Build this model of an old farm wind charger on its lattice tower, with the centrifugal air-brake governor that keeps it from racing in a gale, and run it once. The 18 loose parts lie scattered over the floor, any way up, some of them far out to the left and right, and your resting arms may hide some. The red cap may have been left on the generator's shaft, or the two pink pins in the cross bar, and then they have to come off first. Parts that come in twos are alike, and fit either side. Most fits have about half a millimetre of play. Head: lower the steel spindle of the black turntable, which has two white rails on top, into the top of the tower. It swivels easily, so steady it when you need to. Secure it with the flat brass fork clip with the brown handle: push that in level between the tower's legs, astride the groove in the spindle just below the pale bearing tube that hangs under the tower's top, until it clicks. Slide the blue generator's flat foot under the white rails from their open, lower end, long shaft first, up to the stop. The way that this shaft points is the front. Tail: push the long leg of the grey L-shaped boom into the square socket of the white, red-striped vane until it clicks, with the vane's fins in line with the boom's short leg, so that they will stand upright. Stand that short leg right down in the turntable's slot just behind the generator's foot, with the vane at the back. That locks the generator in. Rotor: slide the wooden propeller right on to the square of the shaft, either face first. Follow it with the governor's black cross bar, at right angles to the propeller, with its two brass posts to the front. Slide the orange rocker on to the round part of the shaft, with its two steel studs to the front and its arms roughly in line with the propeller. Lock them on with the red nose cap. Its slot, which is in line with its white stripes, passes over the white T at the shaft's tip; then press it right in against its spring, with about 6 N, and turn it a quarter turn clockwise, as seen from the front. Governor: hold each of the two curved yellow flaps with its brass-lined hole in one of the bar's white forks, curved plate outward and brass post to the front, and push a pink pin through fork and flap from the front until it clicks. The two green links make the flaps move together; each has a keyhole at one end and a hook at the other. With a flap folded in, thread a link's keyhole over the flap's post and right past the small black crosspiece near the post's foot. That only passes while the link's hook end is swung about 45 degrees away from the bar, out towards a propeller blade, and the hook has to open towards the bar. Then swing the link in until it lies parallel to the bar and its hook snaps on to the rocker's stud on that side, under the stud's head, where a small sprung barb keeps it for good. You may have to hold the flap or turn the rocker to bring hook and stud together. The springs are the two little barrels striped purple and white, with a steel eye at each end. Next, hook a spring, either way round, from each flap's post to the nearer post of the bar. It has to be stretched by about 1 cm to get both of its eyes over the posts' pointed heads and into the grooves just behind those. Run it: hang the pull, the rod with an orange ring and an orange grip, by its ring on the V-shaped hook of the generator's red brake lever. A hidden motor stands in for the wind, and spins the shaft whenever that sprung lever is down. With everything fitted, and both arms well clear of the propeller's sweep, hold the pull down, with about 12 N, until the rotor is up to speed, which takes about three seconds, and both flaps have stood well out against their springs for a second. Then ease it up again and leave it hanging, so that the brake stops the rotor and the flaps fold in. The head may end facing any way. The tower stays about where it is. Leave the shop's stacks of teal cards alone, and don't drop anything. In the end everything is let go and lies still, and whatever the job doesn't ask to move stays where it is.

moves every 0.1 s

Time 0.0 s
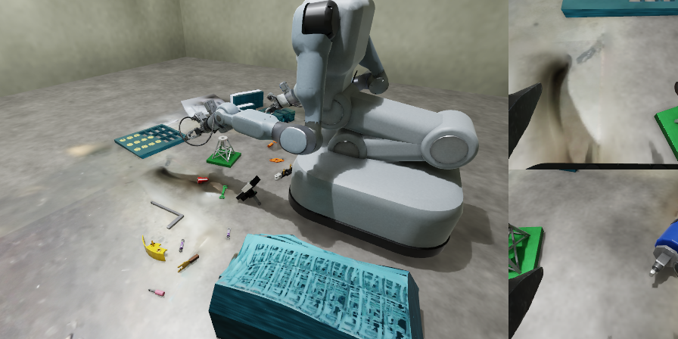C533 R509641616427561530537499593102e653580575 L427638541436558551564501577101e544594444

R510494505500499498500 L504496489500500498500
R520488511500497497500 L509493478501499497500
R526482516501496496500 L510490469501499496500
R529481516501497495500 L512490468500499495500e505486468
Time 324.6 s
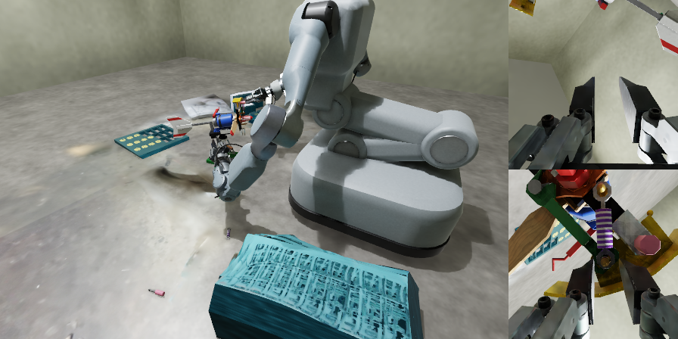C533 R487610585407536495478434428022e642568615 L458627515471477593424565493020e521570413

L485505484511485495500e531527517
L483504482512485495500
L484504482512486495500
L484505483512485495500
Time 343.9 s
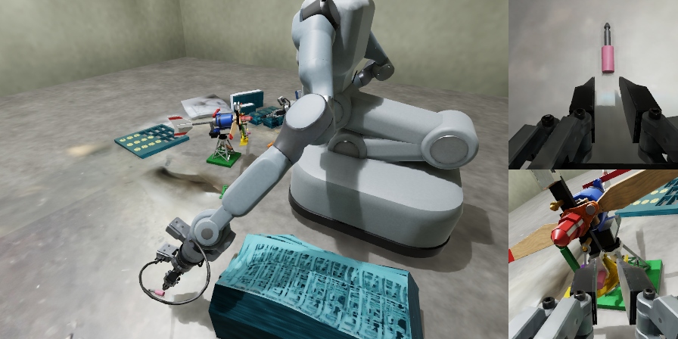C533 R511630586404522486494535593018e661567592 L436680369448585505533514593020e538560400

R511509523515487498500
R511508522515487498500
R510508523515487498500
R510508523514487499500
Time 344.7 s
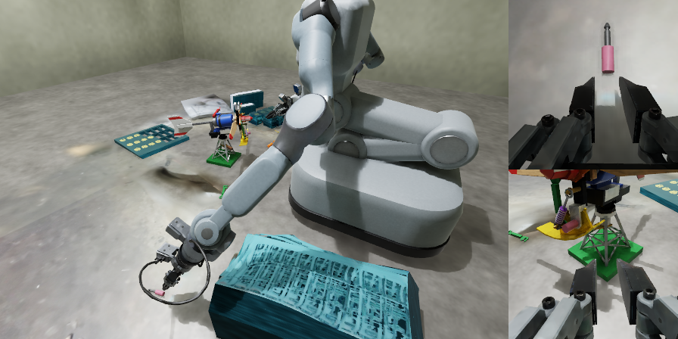C533 R521637602416538462457497590018e655557614 L436680369448585505533514593020e538560400

R510508523515487498500
R510507522514487499500e492494514
R510507523514487499500e491495512
R510508524515487498500
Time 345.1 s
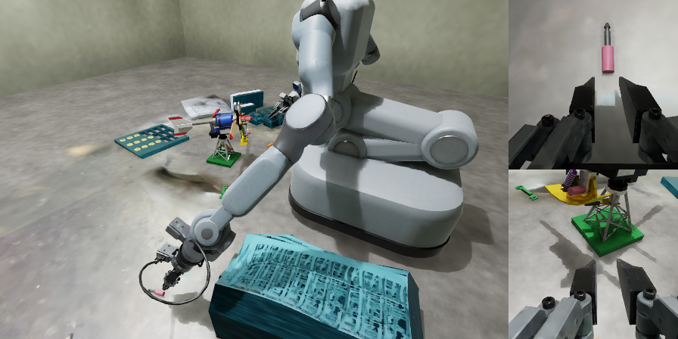C533 R526641610425549455440480578018e652554620 L436680369448585505533514593020e538560400

R510507525515487498500
R510506523514487499500
R510507523514487499500
R510507523514487498500
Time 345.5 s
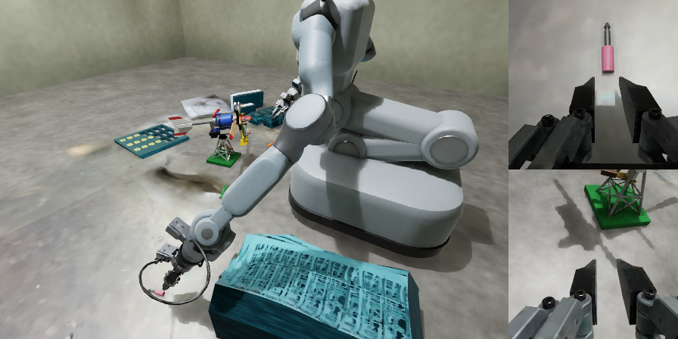C533 R530644618436560452426467559018e648551625 L436680369448585505533514593020e538560400

R510507523514488498500
R510507522514487499500
R510507521514487499500
R508507521515488497500
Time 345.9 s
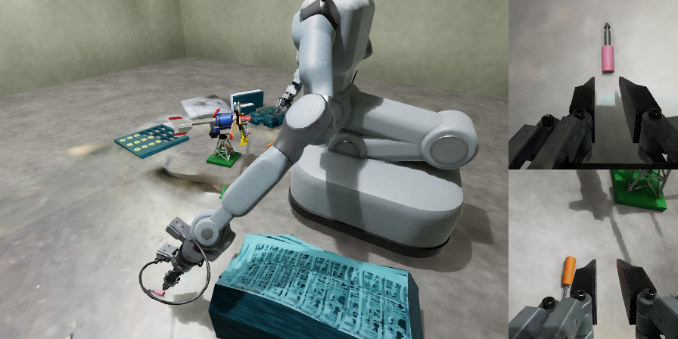C533 R535648627447571455416460536018e645550628 L436680369448585505533514593020e538560400

R508507519515488496500
R505507513515489495500
R503508509515490494500
R501508505514490493500
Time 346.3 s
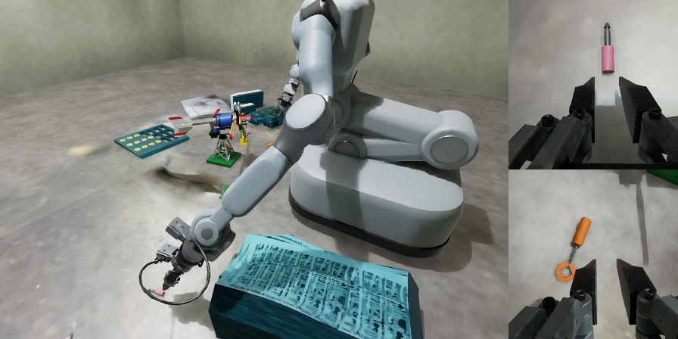C533 R539652633460585465408463513018e642549630 L436680369448585505533514593020e538560400

R500508504514491492500
R498508503515491492500
R498508502515490492500
R498508502514491493500
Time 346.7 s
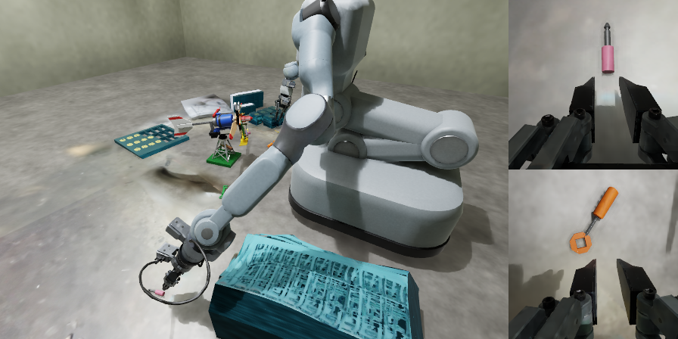C533 R540657636476595481404475494018e638552631 L436680369448585505533514593020e538560400

R498509502514491493500
R499510502514491492500
R498509501514491492500
R499509502514491492500
